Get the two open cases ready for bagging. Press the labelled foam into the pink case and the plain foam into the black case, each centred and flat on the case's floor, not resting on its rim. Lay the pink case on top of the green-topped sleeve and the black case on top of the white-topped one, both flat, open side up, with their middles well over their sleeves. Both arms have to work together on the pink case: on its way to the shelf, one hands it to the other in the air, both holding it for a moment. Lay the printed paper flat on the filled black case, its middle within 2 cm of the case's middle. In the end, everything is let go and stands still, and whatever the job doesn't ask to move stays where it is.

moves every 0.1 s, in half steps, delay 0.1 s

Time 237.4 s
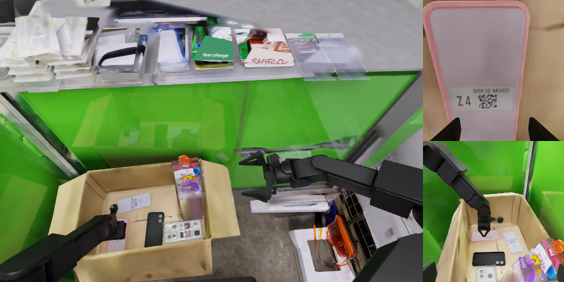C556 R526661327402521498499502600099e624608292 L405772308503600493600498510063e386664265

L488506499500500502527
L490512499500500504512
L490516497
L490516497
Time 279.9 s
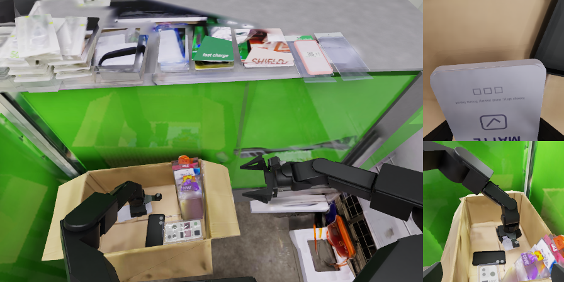C556 R528664326402521499500504600089e626610292 L424772338488599496528500404069e413667294

R494478506506498500500 L535468478503468492500
R492480505506498500500 L526480476502466494500
R494480508506498498500 L512488471500464498500
R494480506506498498500 L514486473500464496500
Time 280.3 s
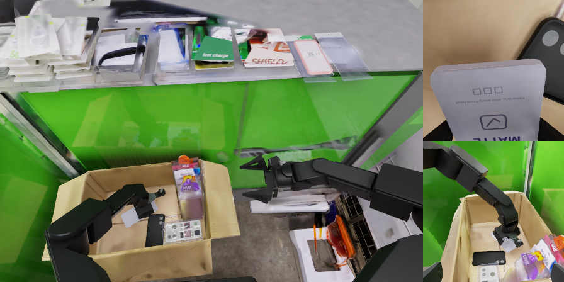C556 R528664326402521499500504600089e626610292 L430767335490599495551501414069e405667288

R494480508508498501500 L515482479502464496500
R492478507508498501500 L515482479502464496500
R492478507506498500500 L513484477502468496500
R492478507506498500500 L511484481502472496500
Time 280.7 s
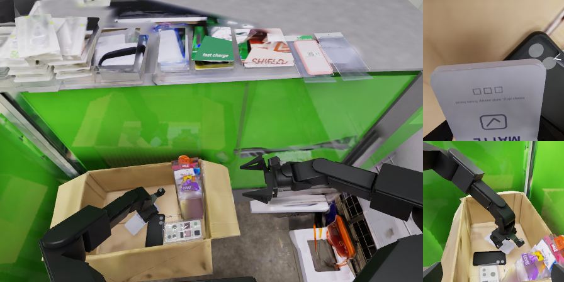C556 R528664326402521499500504600089e626610292 L434766330492599493572501430069e402669284

R494480508506498498500 L507482484500478496500
R494480508506498498500 L505482490500480498500
R494480508508498501500 L503484492502480498500
R493478510508498501500 L503484490502480496500
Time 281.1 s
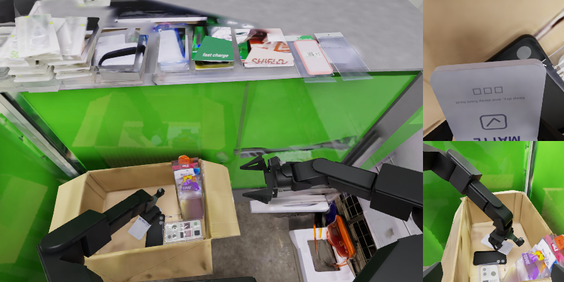C556 R528664326402521498499504600089e626610292 L437766327493599491582500443069e401671282

R491478509506498500500 L497486492502488498500
R493480510506500498500 L492486496502490498500
R493480510508500499500 L492484497502486498500
R492478507508498501500 L492486497502490498500
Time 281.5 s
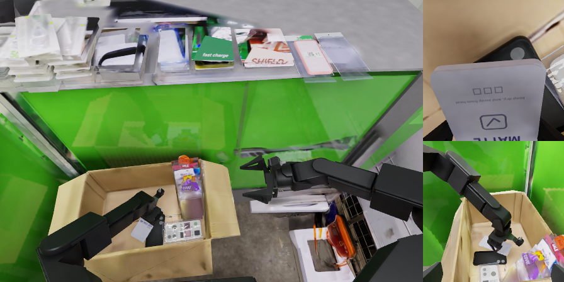C556 R528664326402521499500504600089e626610292 L439766326495599491587500450069e401672281

R492478505506498500500 L492486499
R492478505506498500500 L490486503
R492480505506498500500 L488486503
R492480505506498500500 L488486503
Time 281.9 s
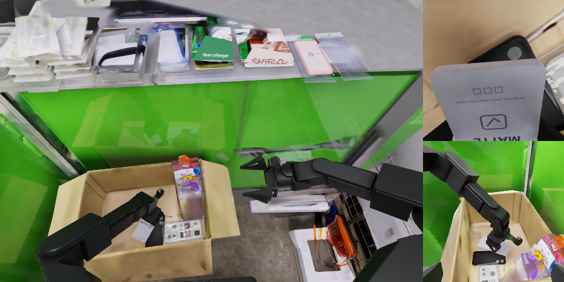C556 R528664326402521499500504600089e626610292 L439766325496599491588499452069e400672280

R492480505506498498500 L488486503
R492480505506498498500 L488486503
R492478505506498500500 L486486503
R492478505508498501500 L488490503
R492478505508498501500 L496494504
R492478503506496500500 L502494504
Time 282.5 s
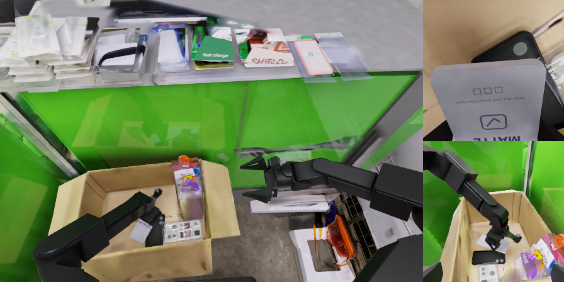C556 R528664327402521499500504600089e626610292 L437764325496600491588500453069e399672279

R492478503506496500500 L502496504
R492478505506498500500 L502496504
R492478507506498500500 L500496504
R492478507506498500500 L500496504
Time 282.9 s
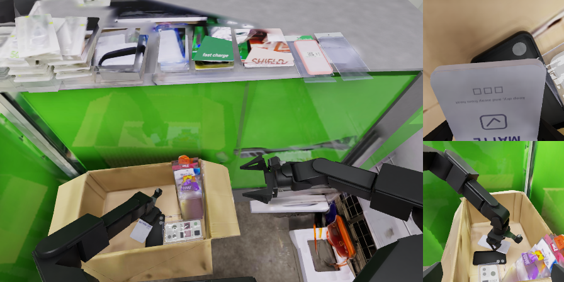C556 R528664326402521499500504600089e626610292 L438764325496600492588500453069e399672279

R492480507508498501500 L500496504
R492480507508498499500
R492480507506498498500
R492478507506498500500
R492478507508498501500
R492478507508498501500
R492478507506498500500
R492480505506498500500
R492480507506498498500
R492480507506498500500
R492480507508498501500 L506502500500496498500e504500504
R492478507506498500500 L516508499498488494500e509496513
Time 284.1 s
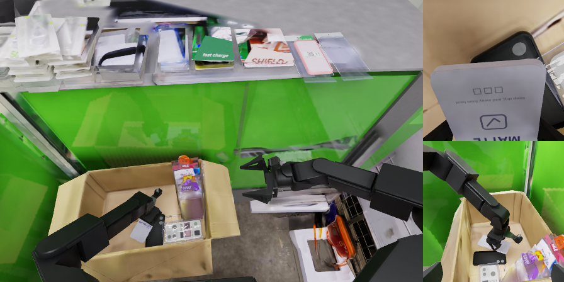C556 R528664326402521499500504600089e626610292 L438764325497600491589499454069e399671279

R492480505506498498500 L528518498499478492500e516492525
R494480508508498499500 L530524498500470496500e526488536
R492478505508498501500 L522526497500466500500e531486542
R492478507506498500500 L524528494498468504500e537486544
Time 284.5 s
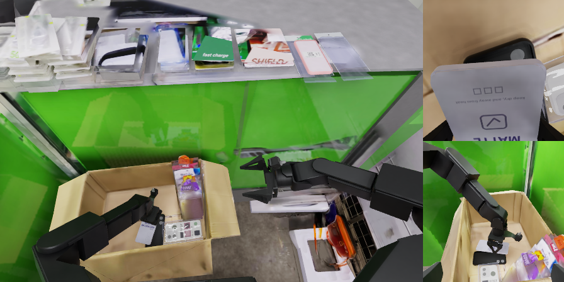C556 R528664326402521499500504600089e626610292 L440767323504599490597493476069e400669282

R492478505506498500500 L512524493497472510500e537486542
R492478507506498500500 L501518492497478512500e530488534
R492478507506498500500 L496510498499488510500e523492523
R492480507508498499500 L504504504e515496515
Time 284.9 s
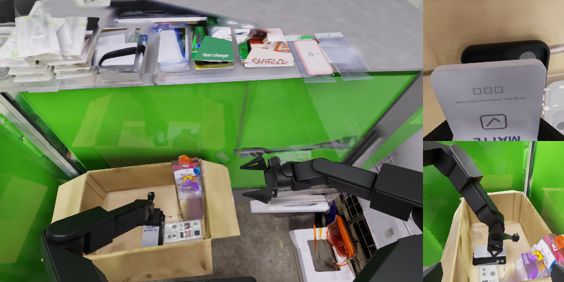C556 R528664326402521499500504600089e626610292 L440772320502599489600498498069e405667288

R492480507508498499500 L510502507
R492478505506498500500 L511502509
R492478505506498500500 L511502509
R492478505506498500500 L511502509
R492478505506498500500 L511502509
R492478505508498501500 L509502509
R492478505508498501500 L510502507
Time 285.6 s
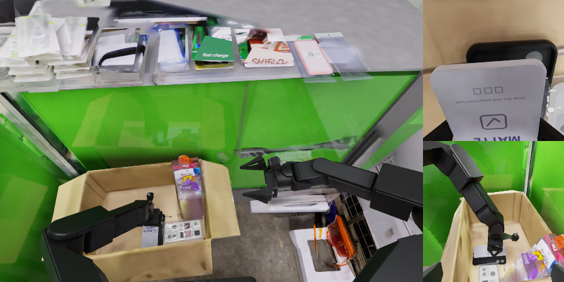C556 R528664326402521499500504600089e626610292 L440772320501599488600499499069e405666288

R492478505506498500500 L508500506
R492478505506498500500 L504500506
R492480505506498500500 L504500506
R492480505506498500500 L504500506
R492480503506496500500 L504500506
R492480503506496500500 L504500506
R492480507506498500500 L504500506
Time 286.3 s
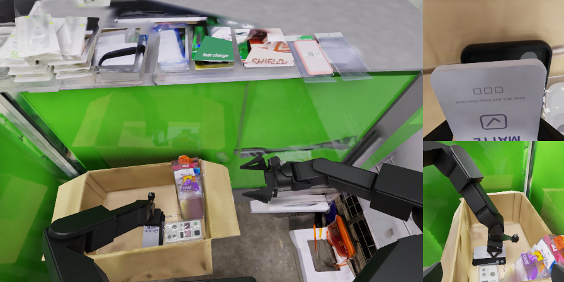C556 R528664326402521499500504600089e626610292 L441772320501599489600499499069e406666289

R491480509506500498500 L504500504
R492480507506498498500
R492478505508498501500
R492478507508498501500
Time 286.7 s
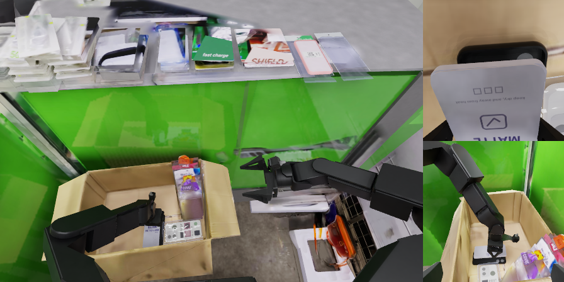C556 R528664326402521499500504600089e626610292 L441772320501599489600499498069e406666289

R492478505506498500500
R492478505506498500500
R492478505506498500500
R492478505506498500500
R492480505508498499500
R492480505508498501500
R492478503506496500500
R492478503506496500500
R492478507506498500500
R492478507506498500500
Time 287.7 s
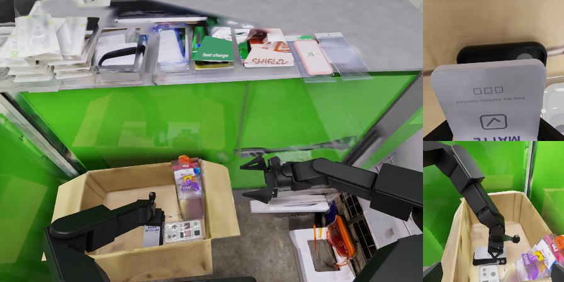C556 R528664326402521499500504600089e626610292 L441772321501599489600499498069e406666289

R492480507508498499500
R492480507508498499500 L500508498
R492478507506498500500 L502516496
R492478507506498500500 L502516494
R492478507508498501500 L503516490
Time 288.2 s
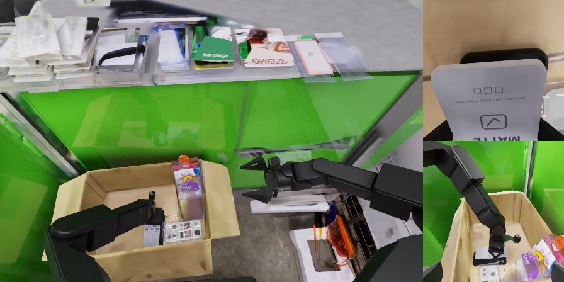C556 R528664326402521499500504600089e626610292 L441772322500600490600499498069e407667290

R492478507508498501500 L503520488
R492478507506498500500 L503522484
R492478507506498500500 L503524482
R492480507506498498500 L503524482
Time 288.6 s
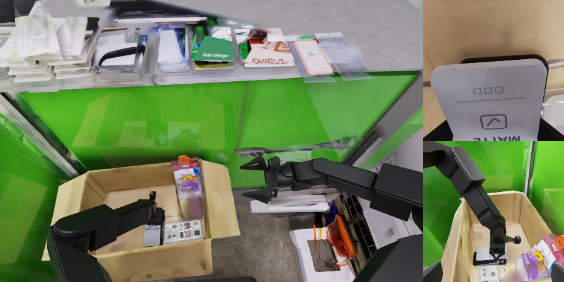C556 R528664326402521499500504600089e626610292 L442774322500600491600499498069e408668290

R492480507508498499500 L501524484
R492480507508498501500 L501520482
R492478507506498500500 L501514486
R492478507506498500500 L501510486
